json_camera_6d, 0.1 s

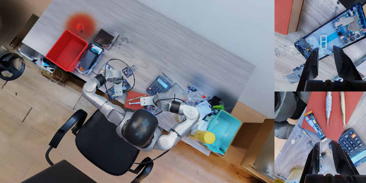R 89 67 1121, -20 17 96, -9 -98 15, 21. L -118 -33 1201, 0 32 95, -99 10 -3, 26. Camera 1218, 0 -15 -99
{"right": {"position": [0.089, 0.067, 1.121], "rotation": [-0.975, 0.051, -0.215, -0.086, -0.984, 0.153], "gripper": 0.021}, "left": {"position": [-0.118, -0.033, 1.201], "rotation": [0.108, 0.941, -0.320, -0.994, 0.103, -0.034], "gripper": 0.026}}

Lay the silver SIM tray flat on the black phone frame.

{"right": {"position": [0.089, 0.067, 1.121], "rotation": [-0.975, 0.051, -0.215, -0.086, -0.984, 0.153], "gripper": 0.021}, "left": {"position": [-0.115, -0.036, 1.183], "rotation": [0.110, 0.939, -0.327, -0.994, 0.108, -0.022], "gripper": 0.027}}
